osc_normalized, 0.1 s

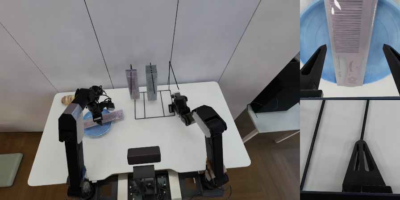R 468 -199 15, 79 16 -59, 18 -98 -2, 0. L 372 264 57, 2 0 -100, -97 -25 -1, 83. Camera -91 -18 903, 56 -3 -83, -7 -100 -2

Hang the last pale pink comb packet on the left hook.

[0.000, 0.000, 0.000, 0.000, 0.000, 0.000, 1.00, 0.006, -0.001, -0.015, -0.005, -0.001, -0.001, -0.71]
